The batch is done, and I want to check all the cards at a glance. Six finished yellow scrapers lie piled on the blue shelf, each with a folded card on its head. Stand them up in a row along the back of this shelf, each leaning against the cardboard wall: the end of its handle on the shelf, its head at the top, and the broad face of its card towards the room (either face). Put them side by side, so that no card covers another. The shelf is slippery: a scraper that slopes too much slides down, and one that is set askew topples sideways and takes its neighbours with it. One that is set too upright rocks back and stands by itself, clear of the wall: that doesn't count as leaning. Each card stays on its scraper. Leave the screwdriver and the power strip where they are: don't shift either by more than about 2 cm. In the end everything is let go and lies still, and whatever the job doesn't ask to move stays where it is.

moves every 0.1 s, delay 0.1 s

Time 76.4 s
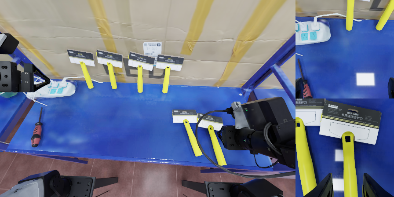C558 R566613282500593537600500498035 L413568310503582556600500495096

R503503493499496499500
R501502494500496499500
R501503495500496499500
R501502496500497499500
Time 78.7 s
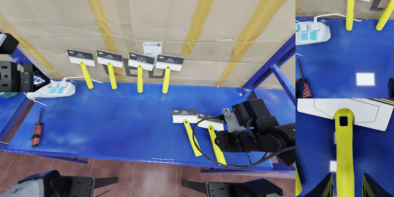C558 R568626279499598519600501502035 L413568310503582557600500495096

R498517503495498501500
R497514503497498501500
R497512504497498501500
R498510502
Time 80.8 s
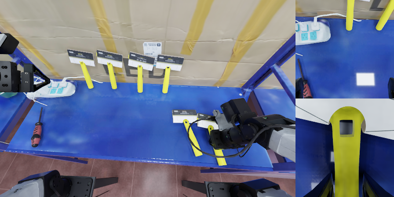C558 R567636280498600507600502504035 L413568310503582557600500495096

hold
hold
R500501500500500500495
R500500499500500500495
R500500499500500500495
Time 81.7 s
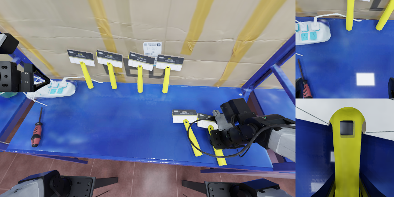C558 R567636280498600507600502504025 L413568310503582557600500495096

R500500499500500500495
R500500499500500500495
R500494499500500500507
R500488498
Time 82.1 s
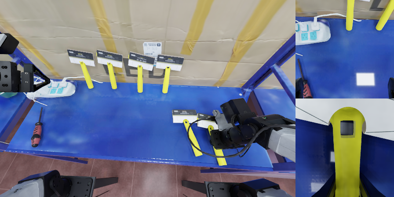C558 R567636280498600508600502504025 L413568310503582557600500495096

R500473497502500500500
R499458497505501499500
R497445500513502497500
R495440499518503494500
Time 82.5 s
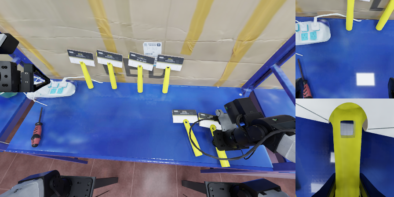C558 R567630279497599511600502505025 L413568310503582557600500495096

R497448500520505493500
R500456504521508492500
R503466514523511493500
R502470523526511495500
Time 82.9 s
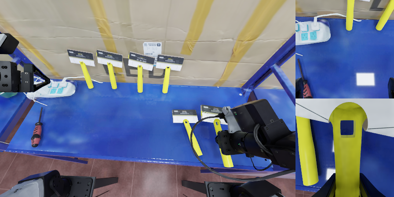C558 R563615279500595531600497508025 L413568310503582557600500495096

R501473532529512497500
R500476537531511499500
R498480540532510500500
R497479542533510500500
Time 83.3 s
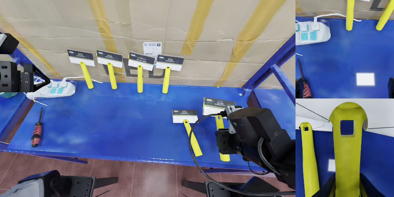C558 R562611284506586551600492502025 L413568310503582557600500495096

R495475544534509501500
R494472544535509502500
R494470542534508503500
R494469540533507504500
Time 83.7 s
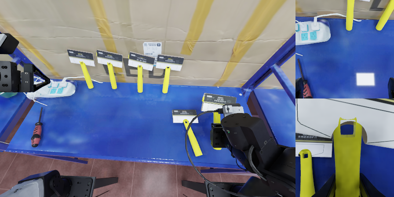C558 R561610292510571569599490497025 L413568310503582557600500495096

R494467537531507504500
R493467534530506503500
R493468532528505503500
R494469530526505503500
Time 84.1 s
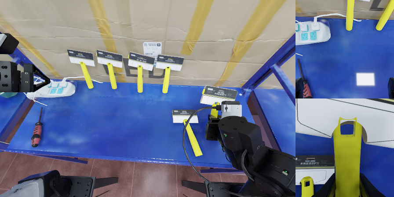C558 R560608299511557582599492492025 L413568310503582557600500495096

R495469529525505503500
R495468528524505504500
R496469528523505504500
R497469527521505505500
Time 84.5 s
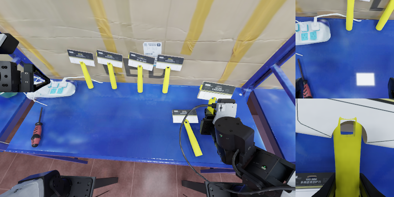C558 R558607306512543590599491491025 L413568310503582557600500495096

R498470528521505505500
R499470528520505505500
R500472529519505505500
R499472531519504505500
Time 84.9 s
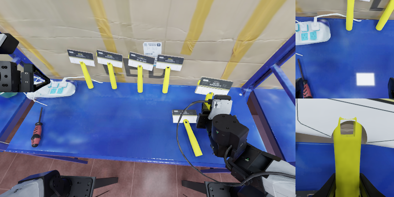C558 R556607312514533593599491489025 L413568310503582557600500495096

R498473536518504506500
R496475540517502506500
R495473546516501506500
R492469551517500507500
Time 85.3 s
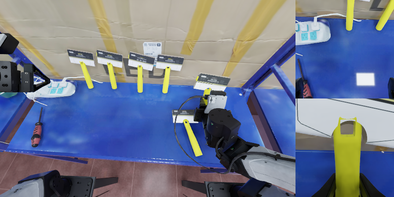C558 R558610320517529594598490485025 L413568310503582557600500495096

R491468554517500507500
R491472553515499507500
R493475552514500506500
R494477549513500505500
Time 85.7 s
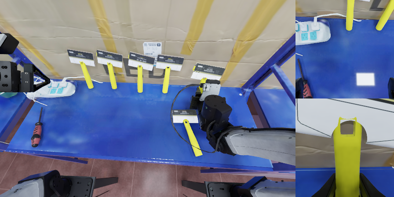C558 R557610334517525595598492484025 L413568310503582557600500495096

R494478536512500504500
R495483529509500504500
R496488525508500504500
R497488522508500504500
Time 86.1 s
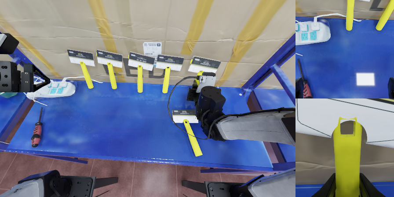C558 R556610343516522596599494485025 L413568310503582557600500495096

R497491518506501504500
R497491515506501504500
R497488514507501504500
R497491514506501504500
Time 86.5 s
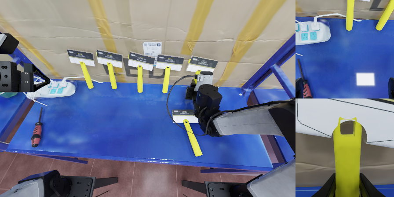C558 R555613346516524596599494485025 L413568310503582557600500495096

R498491512506501504500
R498489513506502504500
R498491512505502505500
R498493511504502505500
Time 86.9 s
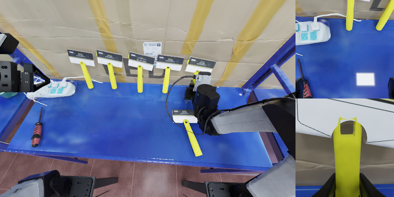C558 R555614347515524596599493486025 L413568310503582557600500495096

R498496509503502504500
R498499509502502504500
R498498508502502504500
R499498508502502504500
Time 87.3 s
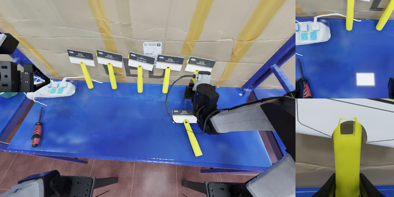C558 R554614348515524596599494486025 L413568310503582557600500495096

R499498507502502504500
R499498507502502504500
R499498507502502503500
R499498507502502503500
R499498507502502503500
R499498507502502503500
R500498507502502503500
R500498507502502503500
R500498506502502503500
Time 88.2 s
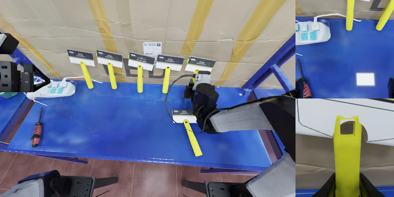C558 R554614348515524596599495485025 L413568310503582557600500495096

R499499505501501503500
R500499505501501503500
R500499505501501503500
R499499505501501503500
R499499505501501503500
R499499505501501502500
R499499505501501502500
R499499505501501503500
R499499505501501503500
R499499505501501503500
R499499505501501502500
R499499505501501502500
R499499504
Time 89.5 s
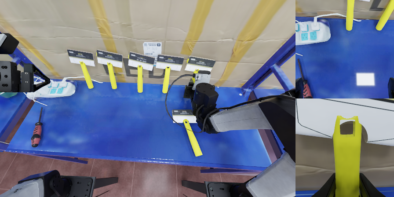C558 R554614349515524596599496485025 L413568310503582557600500495096

R500499503
R500499503
R500499503
R500499502
R500499502501501501535
R500499502501501501535
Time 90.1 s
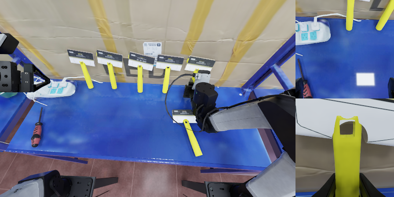C558 R554615349515524596599496485032 L413568310503582557600500495096

R500498502501501501521
R500495502
R500493502503501501500
R501493502503501501500
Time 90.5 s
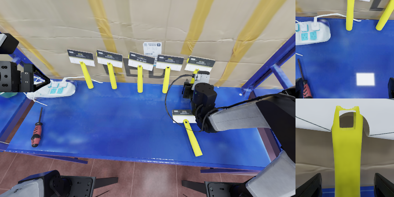C558 R554616349516526595599496485060 L413568310503582557600500495096

R500491495503501501500
R499489487503501501500
R498487477503501501500
R497483469503501501500
R496474464503501501500
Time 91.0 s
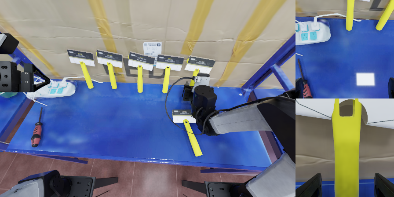C558 R553617345515527595599496485060 L413568310503582557600500495096

R497470461502501502500
R500474465500502501500
R501480463492500500495
R502489460484499499495
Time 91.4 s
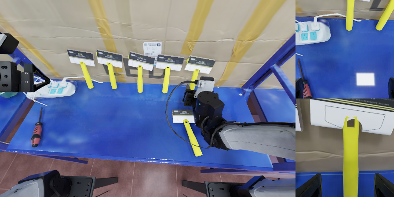C558 R551609336513526596599498487060 L413568310503582557600500495096

R502496456478497498495
R502502455474496498495
R500510457471494497495
R498512456470493497495
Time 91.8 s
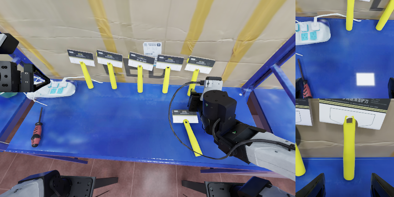C558 R550602325510538592600498490053 L413568310503582557600500495096

R496515454470492497495
R495516453470492498495
R495516453471492498495
R495515453472493499495
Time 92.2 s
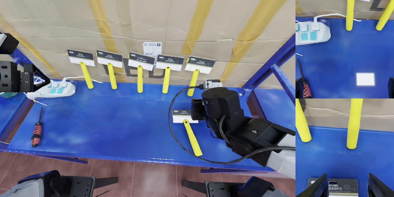C558 R548605314504561579600495499045 L413568310503582557600500495096

R495515454473493499495
R495513457476493500495
R496509466482495501495
R496507471484495501500
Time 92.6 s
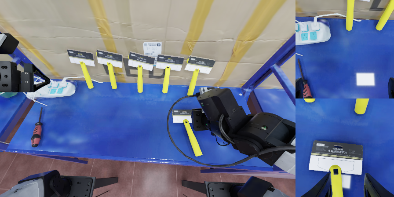C558 R546611301500582557600495508037 L413568310503582557600500495096

R495505476487496501500
R494502480489496501500
R494502482491496501500
R496501486493497501500
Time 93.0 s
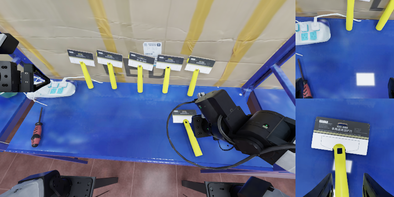C558 R545613294498589545599497511035 L413568310503582557600500495096

R496500488494497501500
R496499490495498501500
R495499490495497501500
R495499490495497501500
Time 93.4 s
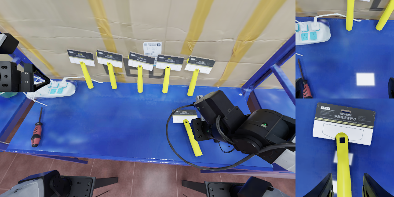C558 R545615291497592539599498513035 L413568310503582557600500495096

R496498492496498501500
R497497495
R497496497
R497496498
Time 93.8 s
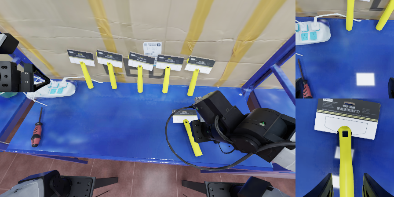C558 R544616289496594535599499514035 L413568310503582557600500495096

R498495499
R498495500
R498495500
R498495500
R498495500
R498495500
R498495500
R498496500
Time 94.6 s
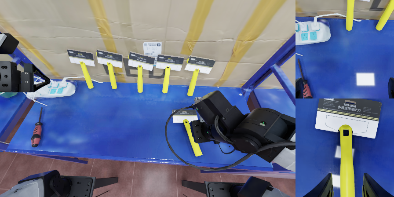C558 R544616289496594534599499514035 L413568310503582557600500495096

R499497500
R500498500
R500498501
R500498500
R500498501
R500498501
R500498501
R500498500
R500498500
R500498501
R500498501
R500498501
R500498500
R500498501
R500506500498499499500
R500514500495499499500
R501527500489498498500
R502536499485498497500
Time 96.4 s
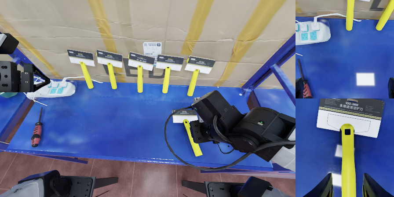C558 R543616289496594533599499515035 L413568310503582557600500495096

R502530500488498498500
R501527499490497499500
R500524499491497500500
R501524498491498499500
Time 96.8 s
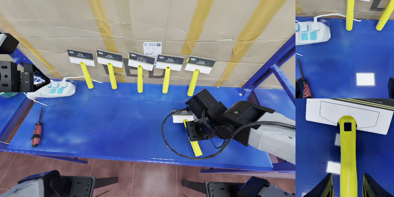C558 R543625289498598519599499516035 L413568310503582557600500495096

R502523497491498498500
R501519498493498499500
R502517499494498499500
R502513499495499499500
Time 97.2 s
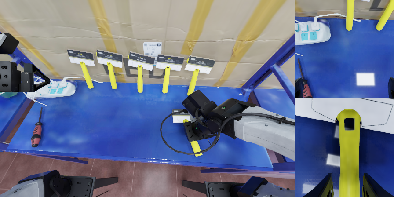C558 R543631288499599511599499517035 L413568310503582557600500495096

R502512499496499499500
R502512499496499499500
R502513500495499500500
R502512500495499500500
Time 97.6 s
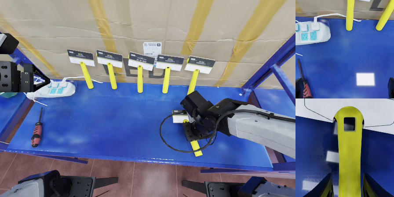C558 R543634288500600508599499517035 L413568310503582557600500495096

R502509500496499500500
R501505501
R501503501
R502503500
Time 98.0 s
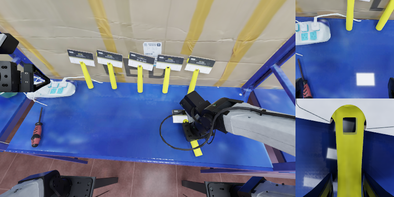C558 R543636288500600504599499517035 L413568310503582557600500495096

R502504500
R502504499
R502504499
R503504499
R503504499
R503504499
R502504500
R503504499
R502504499
R502503499
R502503499
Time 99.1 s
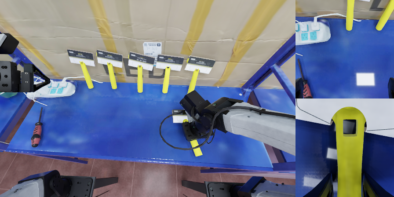C558 R543636288500600504599499517035 L413568310503582557600500495096

R502503499
R502503499
R502503499
R502502499
R501502499
R501502499
R501502499500500499495
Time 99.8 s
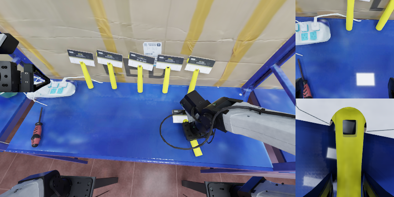C558 R543636288500600504598500517035 L413568310503582557600500495096

R501502499500500499495
R501502499500500499495
R501502498499500500495
R501502498499500500495
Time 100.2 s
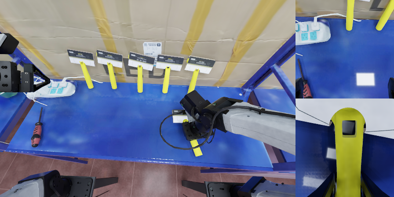C558 R543637288500600504598499517029 L413568310503582557600500495096

R501502498499500500495
R501502498499500500495
R500502498499499500495
R500502498499500500495
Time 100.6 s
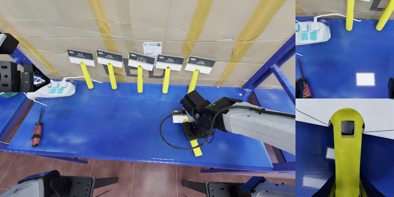C558 R543637289500600504598499517025 L413568310503582557600500495096

R500502498500500500507
R500495497
R501489496
R503472497502500500500
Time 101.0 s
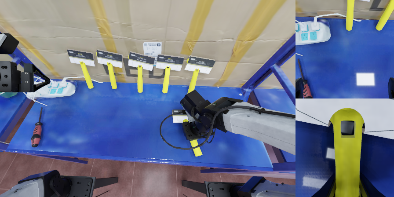C558 R543637289500600504598499517025 L413568310503582557600500495096

R505456497505501500500
R508443502513502501500
R514439505519503501500
R521449507522505499500
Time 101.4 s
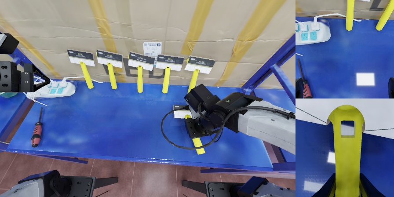C558 R543627289498600509598501517025 L413568310503582557600500495096

R524457511523506498500
R525468517524507498500
R527476522525507498500
R528484525526507498500
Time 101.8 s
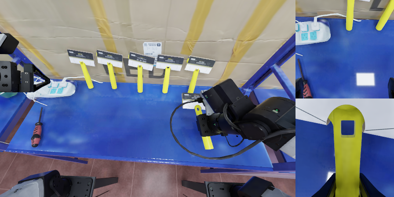C558 R549611292496594534599499513025 L413568310503582557600500495096

R525486529528506499500
R523485534530505499500
R522483536532505500500
R520480538532504500500
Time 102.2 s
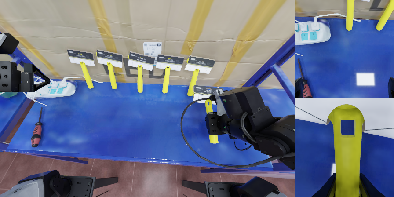C558 R556610297499586551600496507025 L413568310503582557600500495096

R518478537532504500500
R516476537531504501500
R515475535531503501500
R515473533530503501500
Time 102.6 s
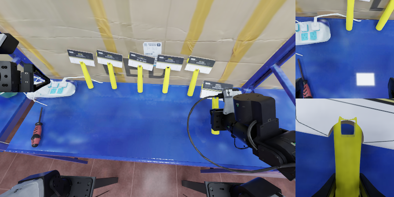C558 R563609304502572569600495502025 L413568310503582557600500495096

R514471532530503501500
R511470530529502502500
R510470529528502502500
R509471527526501502500
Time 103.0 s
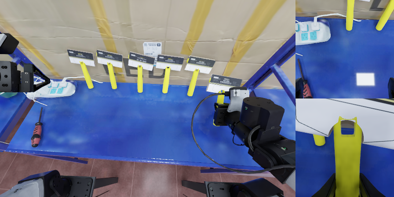C558 R569608311506557582600494496025 L413568310503582557600500495096

R509472526525501502500
R509472525525501502500
R508472524524500502500
R509472523523500502500
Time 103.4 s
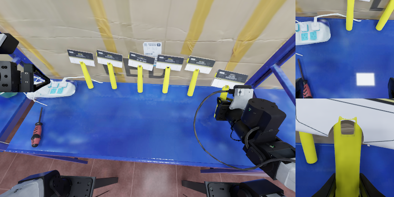C558 R574607318509543590600495492025 L413568310503582557600500495096

R509471523523500502500
R510472524523500501500
R510473525522500501500
R513474527521500501500
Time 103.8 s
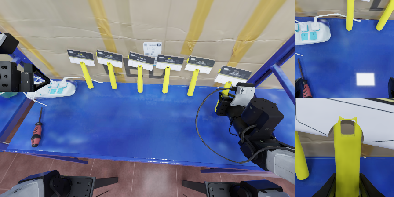C558 R578607324510533594599497490025 L413568310503582557600500495096

R514472529521500501500
R516472533520499500500
R516470539520498500500
R516468541519498499500
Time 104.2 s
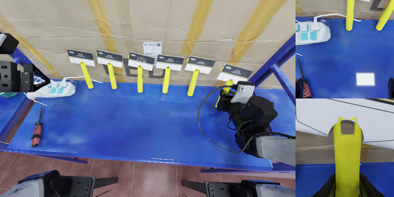C558 R584611331512528595599499488025 L413568310503582557600500495096

R515471539518498499500
R509472527515498499500
R504479520512498499500
R500485516509498499500
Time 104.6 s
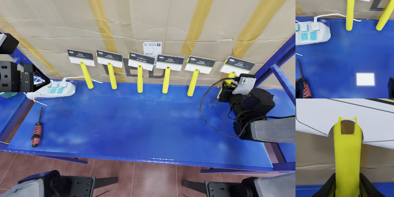C558 R589611341512522597599500488025 L413568310503582557600500495096

R500486513508498499500
R499489511507499499500
R499489509506499499500
R499487509507500499500
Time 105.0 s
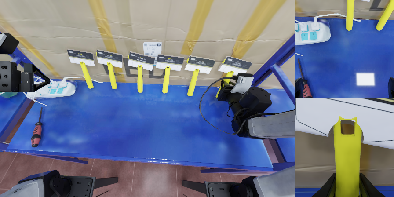C558 R589613344511522597599500489025 L413568310503582557600500495096

R498488508506500500500
R498489508505500500500
R499488507505500500500
R499491507504500500500
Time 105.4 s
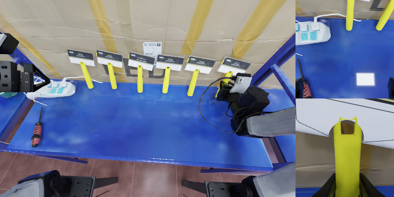C558 R589614345511523597599500489025 L413568310503582557600500495096

R498493505503500500500
R498496505
R497498505501500500500
R497498504
